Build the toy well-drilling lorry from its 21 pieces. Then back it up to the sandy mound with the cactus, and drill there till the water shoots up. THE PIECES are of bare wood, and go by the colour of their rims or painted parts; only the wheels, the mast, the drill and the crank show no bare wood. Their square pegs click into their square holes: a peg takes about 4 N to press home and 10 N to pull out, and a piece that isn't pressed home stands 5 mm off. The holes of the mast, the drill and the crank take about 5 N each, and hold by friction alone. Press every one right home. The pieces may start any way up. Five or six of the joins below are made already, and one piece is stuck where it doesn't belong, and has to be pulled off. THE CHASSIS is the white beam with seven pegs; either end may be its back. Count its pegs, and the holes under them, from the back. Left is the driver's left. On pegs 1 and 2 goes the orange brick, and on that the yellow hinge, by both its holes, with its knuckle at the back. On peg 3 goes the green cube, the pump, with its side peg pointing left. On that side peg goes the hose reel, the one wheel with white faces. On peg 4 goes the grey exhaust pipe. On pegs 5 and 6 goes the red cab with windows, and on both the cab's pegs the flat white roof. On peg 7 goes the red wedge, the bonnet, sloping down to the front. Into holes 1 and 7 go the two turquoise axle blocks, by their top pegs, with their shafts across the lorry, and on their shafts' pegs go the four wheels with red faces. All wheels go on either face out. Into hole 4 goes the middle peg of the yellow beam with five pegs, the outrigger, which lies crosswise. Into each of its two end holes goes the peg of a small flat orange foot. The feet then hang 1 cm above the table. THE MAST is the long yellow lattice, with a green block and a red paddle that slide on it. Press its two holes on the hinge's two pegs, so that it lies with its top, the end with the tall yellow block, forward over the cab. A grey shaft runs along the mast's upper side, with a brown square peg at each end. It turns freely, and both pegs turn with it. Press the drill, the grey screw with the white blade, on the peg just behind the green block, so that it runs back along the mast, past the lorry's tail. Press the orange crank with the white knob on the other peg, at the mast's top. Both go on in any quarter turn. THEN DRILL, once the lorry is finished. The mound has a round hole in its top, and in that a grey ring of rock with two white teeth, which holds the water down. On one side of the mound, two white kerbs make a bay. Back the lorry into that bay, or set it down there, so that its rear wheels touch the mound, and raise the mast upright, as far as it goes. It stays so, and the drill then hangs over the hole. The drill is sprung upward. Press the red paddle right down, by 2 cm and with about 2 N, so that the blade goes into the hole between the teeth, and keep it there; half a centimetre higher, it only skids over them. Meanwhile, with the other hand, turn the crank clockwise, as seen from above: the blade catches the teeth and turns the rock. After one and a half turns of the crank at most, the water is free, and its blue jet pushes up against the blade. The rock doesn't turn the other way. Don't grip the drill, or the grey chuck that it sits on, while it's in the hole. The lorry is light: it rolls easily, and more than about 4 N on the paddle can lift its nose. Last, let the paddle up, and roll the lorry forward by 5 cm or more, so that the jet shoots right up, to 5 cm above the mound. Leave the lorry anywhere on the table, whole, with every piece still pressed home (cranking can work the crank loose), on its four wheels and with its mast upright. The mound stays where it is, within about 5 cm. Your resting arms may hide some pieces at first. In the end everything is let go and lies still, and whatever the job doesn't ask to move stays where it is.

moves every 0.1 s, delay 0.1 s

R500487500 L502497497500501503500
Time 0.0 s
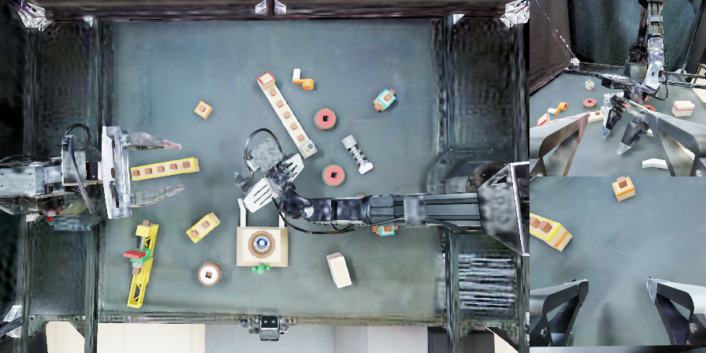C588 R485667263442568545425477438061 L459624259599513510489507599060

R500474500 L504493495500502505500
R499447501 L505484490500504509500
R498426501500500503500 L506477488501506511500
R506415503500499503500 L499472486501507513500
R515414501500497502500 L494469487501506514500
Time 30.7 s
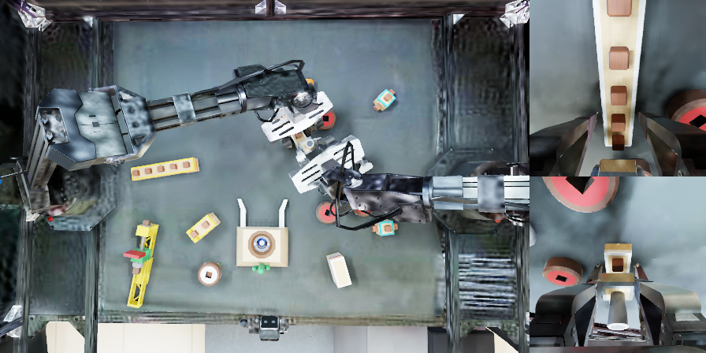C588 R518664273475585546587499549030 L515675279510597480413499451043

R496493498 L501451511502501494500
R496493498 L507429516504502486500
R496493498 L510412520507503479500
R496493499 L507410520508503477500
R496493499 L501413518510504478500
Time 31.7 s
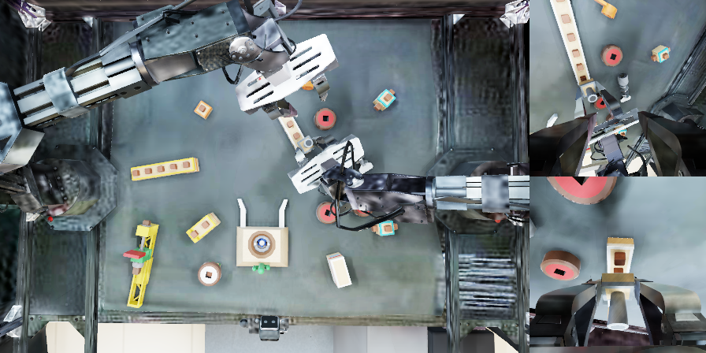C588 R516661274472584546585500553030 L514622286548588494416543467043

R449458484510470519490 L479417508513503478500
R448456477511467520490 L475419507514503479500
R453457466510464519490 L468426497517507481500
R459458459510463517490 L462431491520510483500
R468462451509462514490 L455448478523515488500
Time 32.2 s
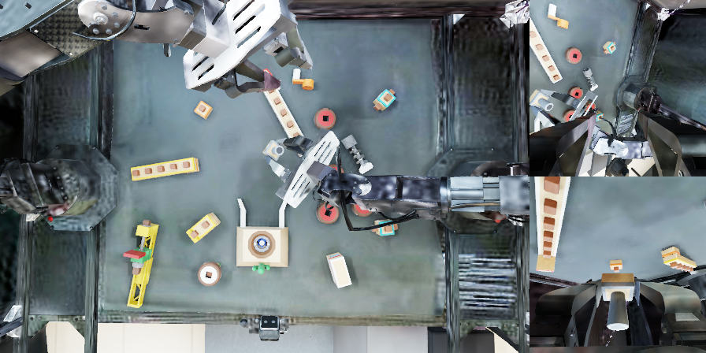C588 R497646267435567536554507584030 L504590285571571504430570486043

R476467447509461511490 L451461468526519492500
R487475443509461508490 L450481460528523497500
R495481441510460505490 L450495458529525500500
R506495441510460501490 L450506462529525501500
R515507442511461497490 L451512464528525502500
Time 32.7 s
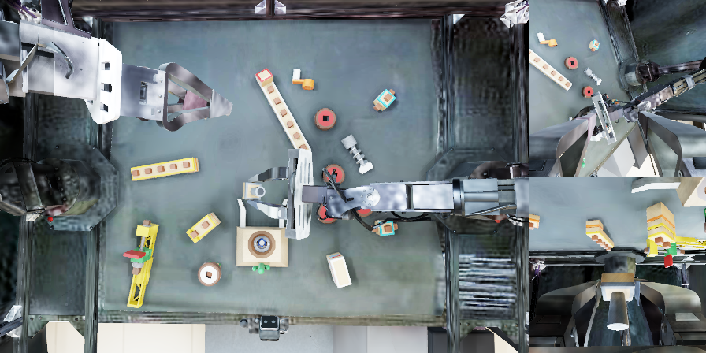C588 R488636246417555500499499600030 L481578270578562505441571538043

R526520447511462493490 L451517469528525502500
R534528450512462490490 L451520473528525502500
R542537458511463486490 L452524477529525501500
R548544464511464484490 L453527480528524501500
R554550472511467481490 L457532483528524501500
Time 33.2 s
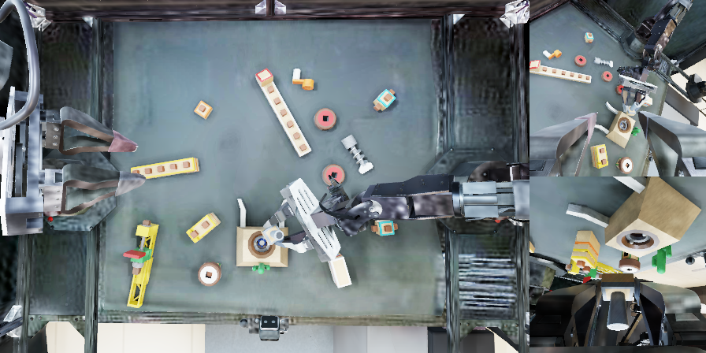C588 R499647226434568467446488583030 L457585256579562501465543583043

R556552480511470480490 L460534485527524501500
R552547486509474482490 L467533490524521501500
R547542491507478484490 L473530492521518501500
R532535494504486490490 L481526496516514502500
R518530495502493495490 L487521497513511501500
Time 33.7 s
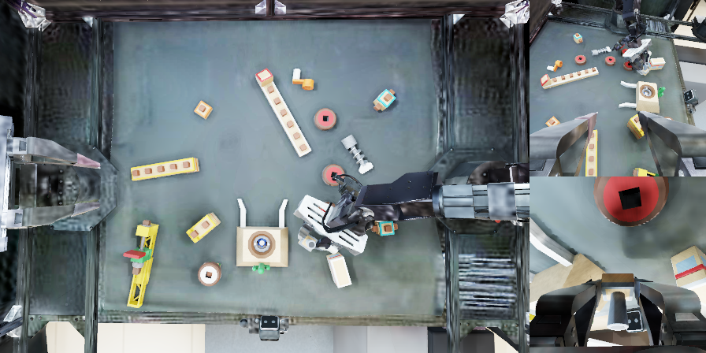C588 R519666220469585458417497556030 L439597250579561497497508600043

R509519496501497498490 L496514500507505502500
R505509496 L502509500503502502500
R505504496 L505504500
R505502496 L505504500
R505502497 L506503500
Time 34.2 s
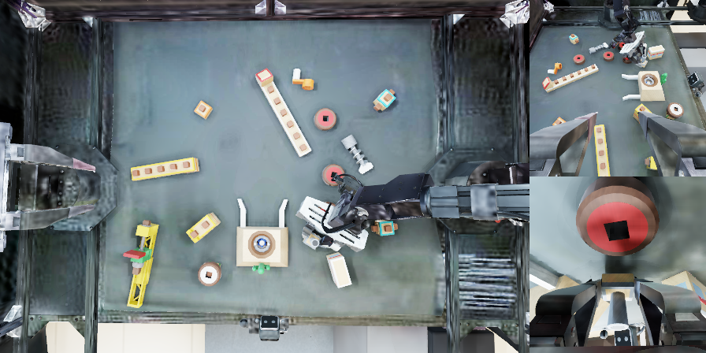C588 R521672220472587459415498553030 L435600250579561497504500600043

R505501496 L506503500
R505501496 L506503501
R505501496 L506504501
R504500496 L506504501
R504501496 L506503501
R504501496 L506503501
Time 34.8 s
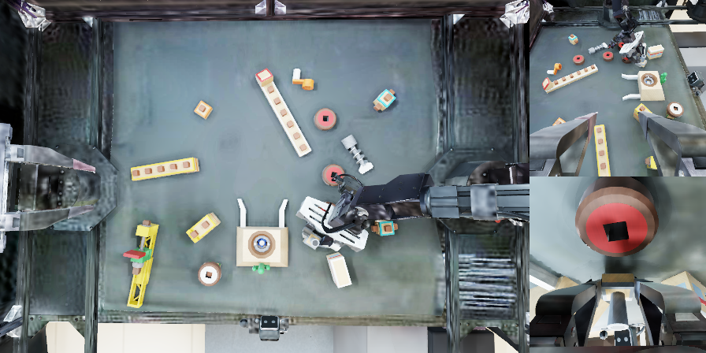C588 R521672220472587459415498553030 L435600249579561497504500600043

R504501496 L506504502
R505501496 L506503501
R505501496 L506503501
R503501497 L506503501
R503500498 L506503501
R503500498 L506503501
R503500498 L506504501
R502500498 L506503501
R503500498 L506503501
R502500498 L506503501
R502500499 L506503501
R502500499 L506503501
R501499499 L506502501
R501499498 L506503501
R501499499 L506503501
R500499498 L506502501
R501499498 L506503501
L506503501
R499499499 L506503501
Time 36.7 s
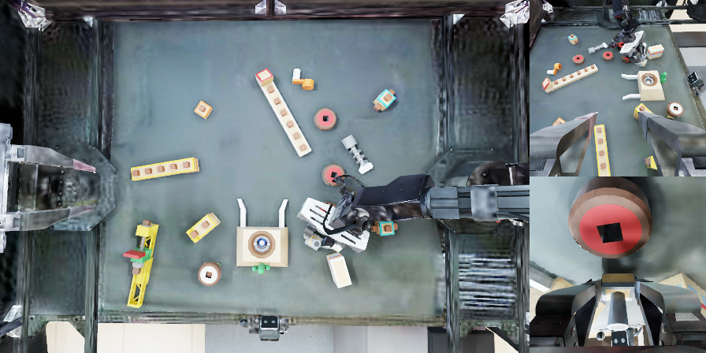C588 R522672219473587458415499552030 L435601249579561497504500600043

R497499497499499500490 L506503501
R498501498 L506503501
R497503498 L506503501
R496503499 L506503501
R496504499 L506502501
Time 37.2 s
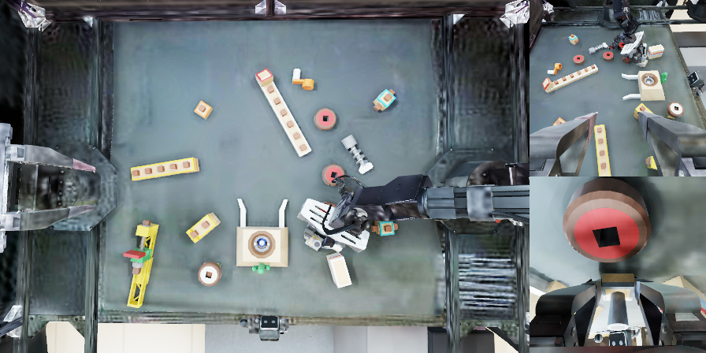C588 R523674218475587458414500552030 L435601249579561497504500600043

R496504499 L506503501
R497504500 L506503501
R497503500 L506502501
R498503500 L506503501
R498503501 L506503501
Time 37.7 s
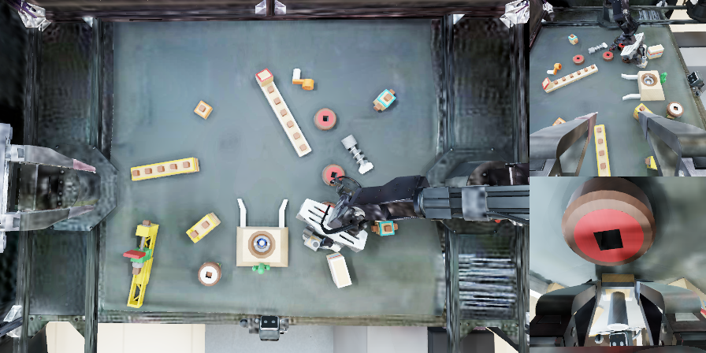C588 R522675218474586457414500552030 L435601249579561497504500600043

R499502501 L506503501
R498502501 L506503501
R499503501 L506503500
R499503501 L506503500
R499502501 L506503501
R499503501 L506503500
R499503501 L506503501
R499502501 L506504501
R499502501 L506503500
R499503501 L506502501
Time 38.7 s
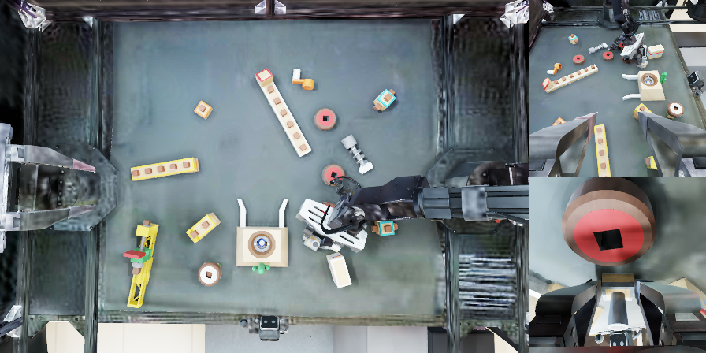C588 R522675218474586457414500552030 L435601249579561497504500600043

R499503501 L506503501
R499502500 L506502501
R499502500 L506503500
R499503501 L506503500
R498503501 L506502500
R499503501 L506503500
R499502500 L506503500
R499503501500500500514 L506502501
R498503501500500500514 L505502501
R499502501500500500512 L504501501
R498499501 L504501501
L503501501
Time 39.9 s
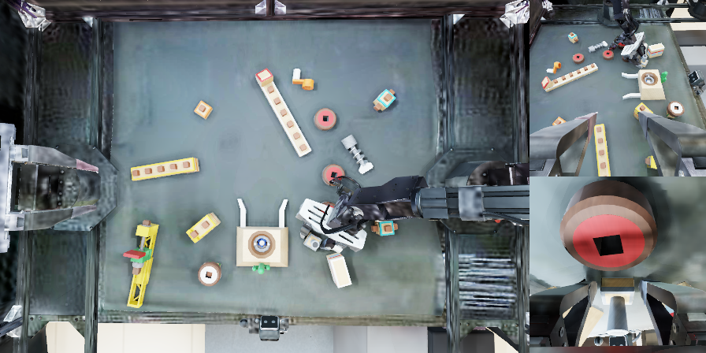C588 R522676218474586457414500551043 L436601249579562497504500600043

L504501501
L503501501
R498499501 L503501501
R498499500 L503501501
R501485503 L503501501
R503471505 L503500500
R494452495489508500509 L503500501
R484442483479516500509 L503501501
R476436475470519500505 L503500501
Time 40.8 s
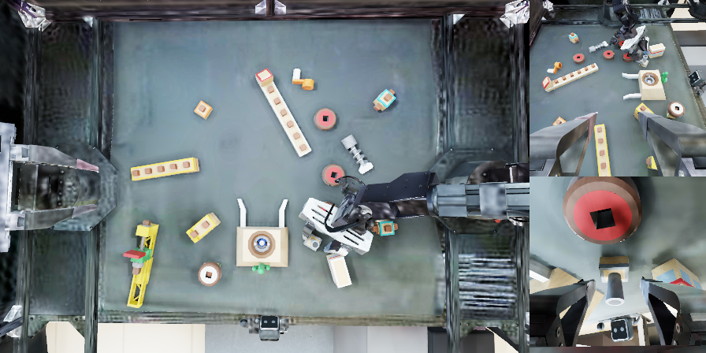C588 R522666217473584452417505556049 L436601250579562497504500600043

R472431472467520501500 L503501500
R470427475464519501500 L503500500
R469424477463519502500 L503501501
R469419484462517504500 L503500500
R471415488462516504500 L503501500
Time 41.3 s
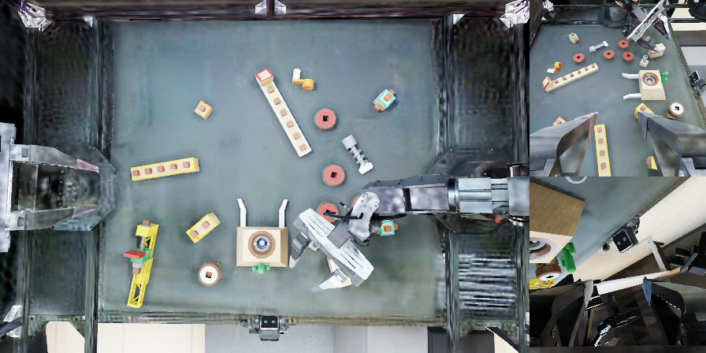C588 R511639206456553428435536567051 L436601250579562497504500600043

R473413496462514505500 L503500501
R476412500462512506500 L503500501
R479410508462511507500 L503501501
R482411513461511507500 L503500501
R484416520460511506500 L503500501
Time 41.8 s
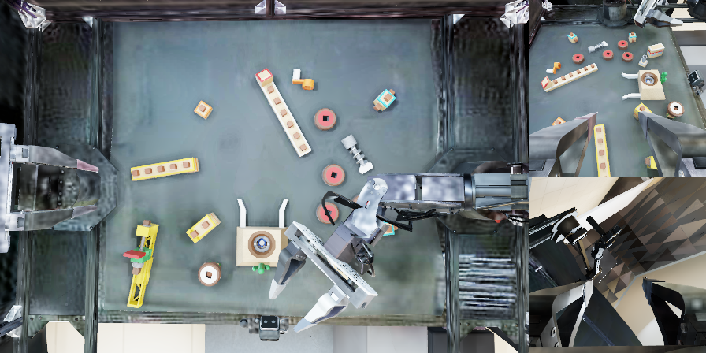C588 R501606205439507421443565550051 L436601249579562497504500600043

R484421526459511505500 L503501501
R485433533459511503500 L503500501
R485443537459511501500 L503500501
R484459541459511498500 L503500500
R483472543459510495500 L503500500
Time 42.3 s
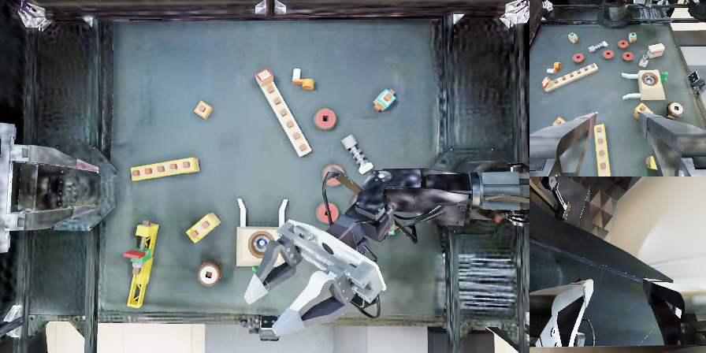C588 R494580218426464443448584516051 L436601249579562497504500600043

R481491543460510492500 L503501501
R480505542460509490500 L503501501
R482519542460509488500 L503501501
R484528543461510488500 L503501501
R487536543461511488500 L503501501
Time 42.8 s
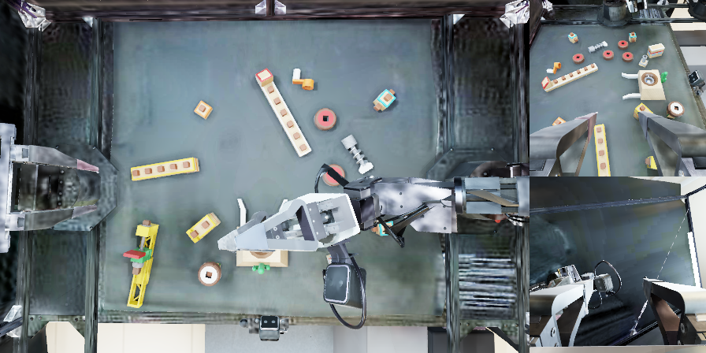C588 R486580237414453482458587474051 L436601249579562497504500600043

R490540543461512489500 L503501501
R495546542461513489500 L503501501
R499549541462514490500 L503500501
R504555539463515490500 L503500501
R507558536463516491500 L503500500
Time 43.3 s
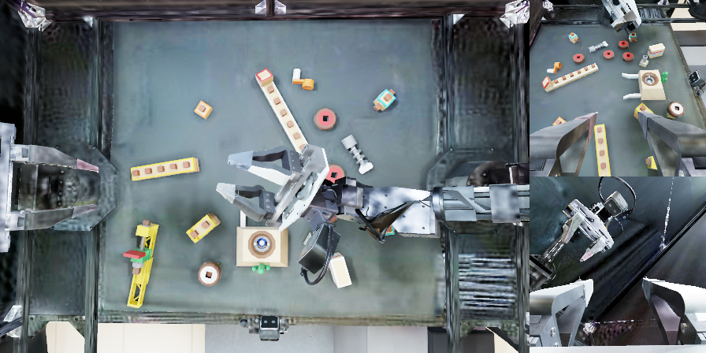C588 R483599256408470524462567437051 L436601250579562497504500600043

R513562533463517492500 L503500501
R518563531464519493500 L503501500
R524565527465521494500 L503501501
R529567524466522494500 L503501501
R535569519468523494500 L503500501
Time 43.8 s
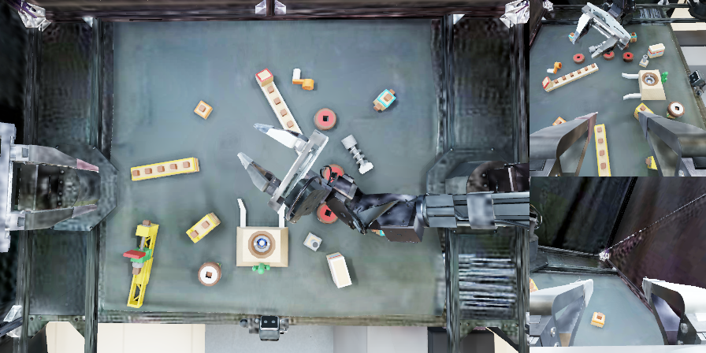C588 R490626271418503558446533423051 L436601250579562497504500600043

R539568515469524495500 L503501501
R543566510471526495500 L503501501
R546563506472526496500 L503501501
R544555502477524496500 L503500501
R540549501481522497500 L503501501
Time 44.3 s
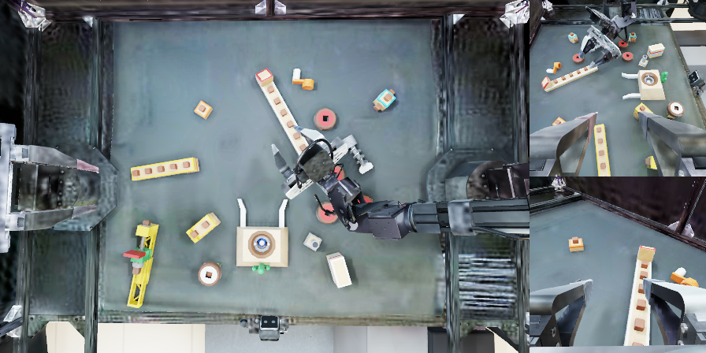C588 R507655276446539575420506440051 L436601249579562497504500600043

R525538502488514498500 L503501501
R511530505494507499500 L503500501
R504517505498503500500 L503501501
R501506505 L503500501
R500499503 L503500501
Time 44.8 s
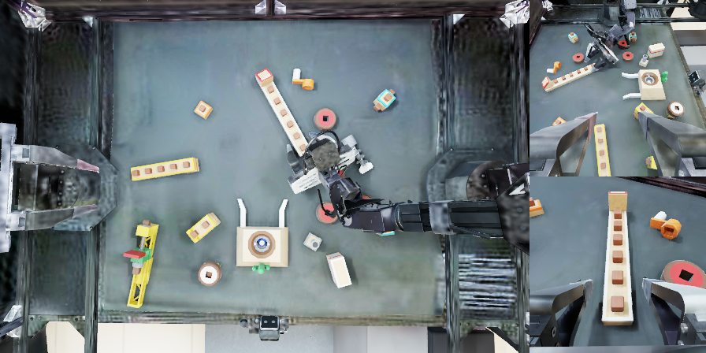C588 R515669277460551576412500453051 L436601250579562497504500600043

R500499502 L502500500
R500498502 L502499501
R500498501 L502499501
L502499501
R500498501
R500498502 L502499501
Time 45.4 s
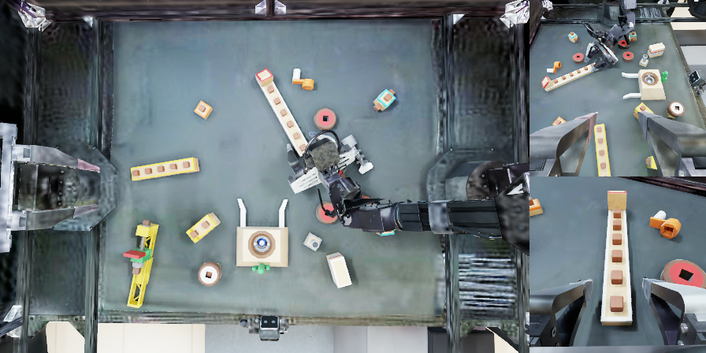C588 R515669277460551576412500453051 L436601249578562497504500600043

R499498501 L502499501
R500498502 L502500501
R500498501 L502500501
R500499502 L502499501
R499498501
R499502504 L502499500
R498506506
R497508508 L502499501
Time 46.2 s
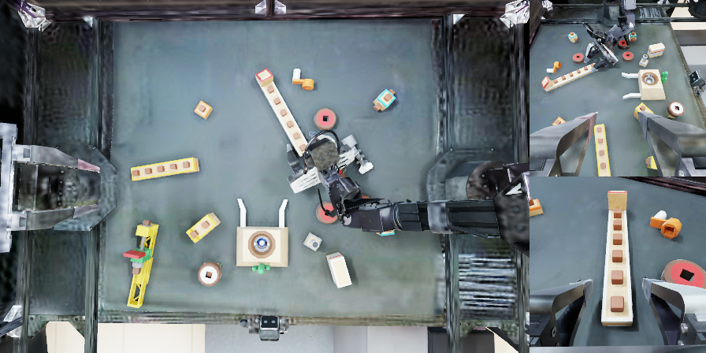C588 R515670278460551576412500453051 L436601250578562497504500600043

R496509508 L502500501
R495508507
R494508507 L502500501
R494504505
R495501503
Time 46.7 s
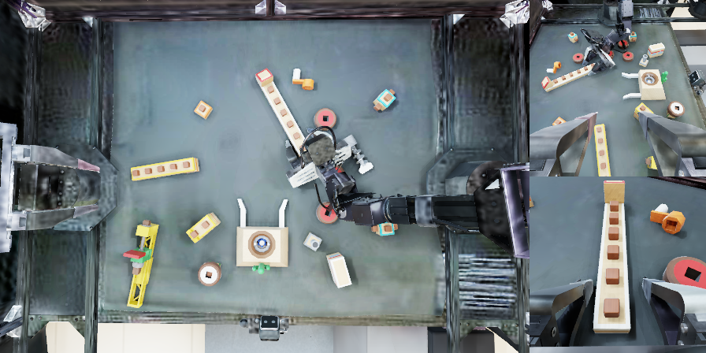C588 R515674281460551576412501453051 L436601250578562497504500600043

R496499502501500502486
R496499500501500502486
R498499499501500501460
R498499499500500501461
R498498500500500501470
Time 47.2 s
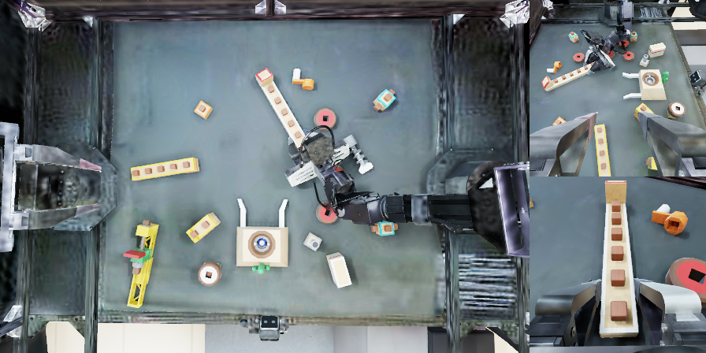C588 R514675281460550576412500453031 L436602250578562497504500600043

R499499500500500501470
R498498500500500501470
R498499499
R498498499
R498498499
hold
R499498500
R498498500
R499498500
R499498500
R498498499
R499499500
R498498500
hold
R498498499
R499498500
R499488501
R500478501
R499463518502497506490
R500455535503495511490
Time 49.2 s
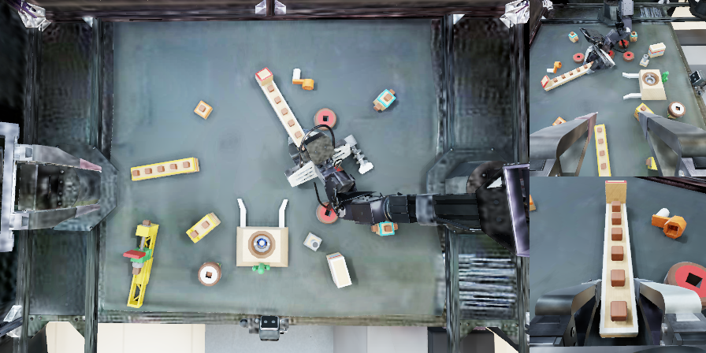C588 R514671281459550576412500452031 L436602250578562497504500600043

R508452551504493513490
R515453556505491513490
R525457551505489510490
R534464545505487507490
R544473532504487503490
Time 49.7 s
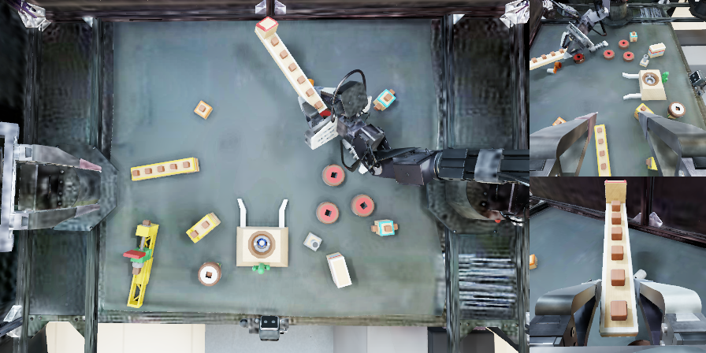C588 R520654302443539572419489442031 L437602250578562497504500600043

R551482524503488499490
R558493512502489495490
R563502504501490491490
R563512496500493488490
R562519491499495486490
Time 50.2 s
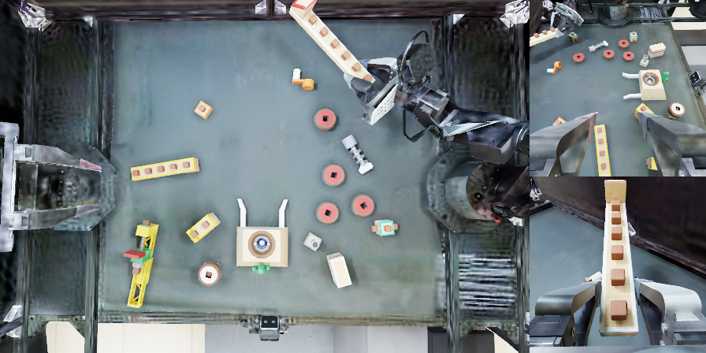C588 R544649310434540564428492431031 L437602250578562497504500600043

R548525490499497488490
R536527491499498491490
R518523493499499496490
R507518496
R501512498
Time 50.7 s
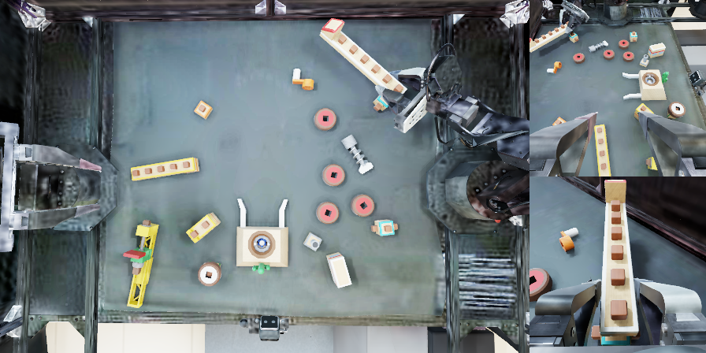C588 R561658307438550561430501428031 L437602250578562497504500600043

R501506499
R501503499
R501503499
R501502499
R501502499
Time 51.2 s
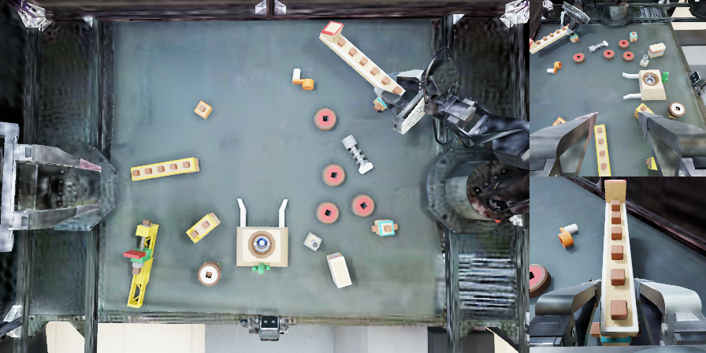C588 R561660307438549561430501428031 L437602250578562497504500600043

R501502499
R501502499
R501502499
R501502499
R501503498
R501502499
R501502499
R501505499
R500507498
R500509499499501499490
R500509499
R499506498
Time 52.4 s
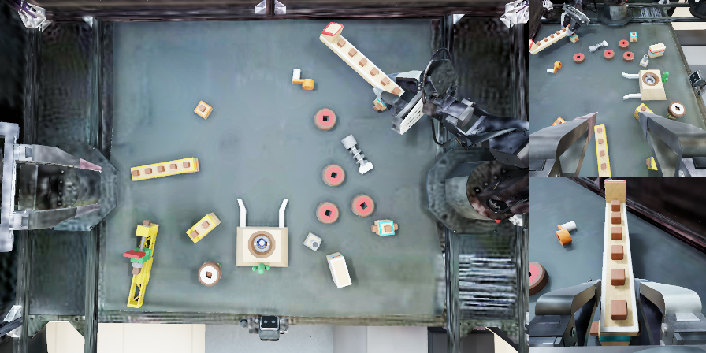C588 R561662308439550561430501429031 L437601250578562497504500600043

R500504498
R499503497
R499503498
R499504498
R499503499
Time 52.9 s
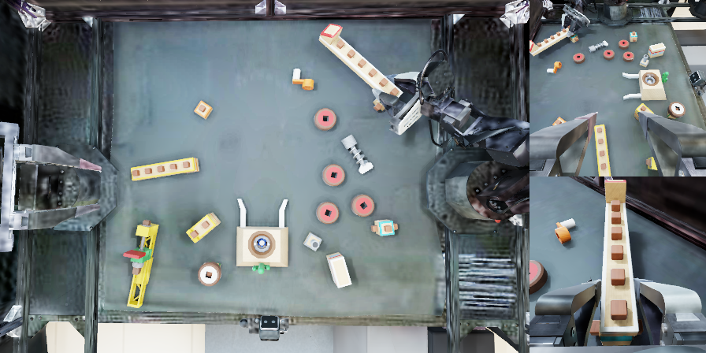C588 R561663307439550561429501429031 L437601250578562497504500600043

R499503498
R500502499
R500502499
R500501498
R499500499
R500501499
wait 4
R500502499
hold
hold
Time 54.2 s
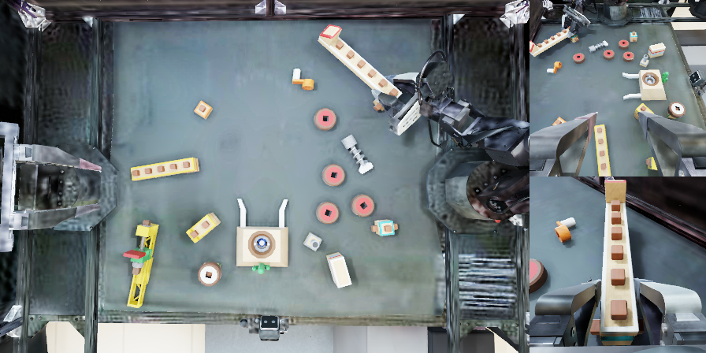C588 R560663307439551561429501429031 L437601250578562497504500600043

hold
hold
R499502499501501501490
R499504499
R500504499
R501504499
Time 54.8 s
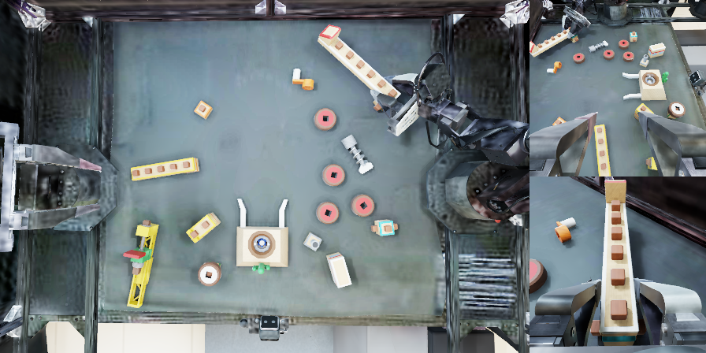C588 R560664307439549562429501430031 L437601250578562497504500600043

R501506499
R502507499
R502508497
R503508496498500498490
R504509495497500497490
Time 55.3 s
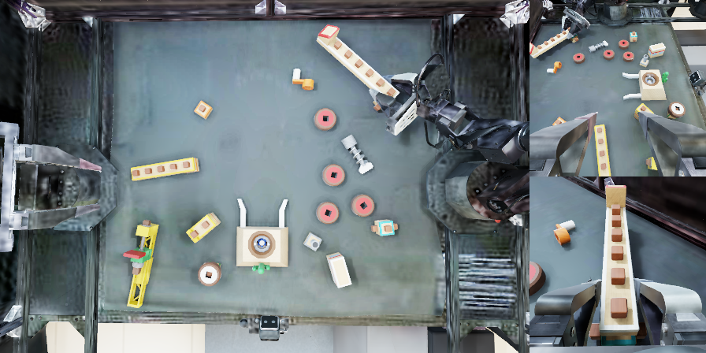C588 R560664308438547563429501430031 L437601250578562497504500600043

R505509495496500497490
R505509495497500497490
R504508495497500497490
R503506496498500498490
R504506496498500498490
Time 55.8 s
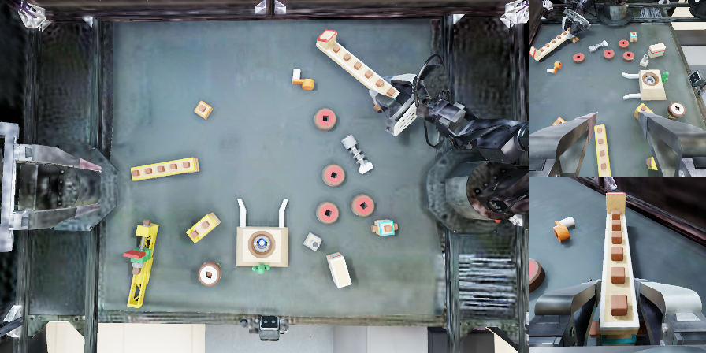C588 R560665308439549562429501430031 L437601250578562497504500600043

R503506496
R503506496498500498490
R504506496497500498490
R504506496497500498490
R503506496
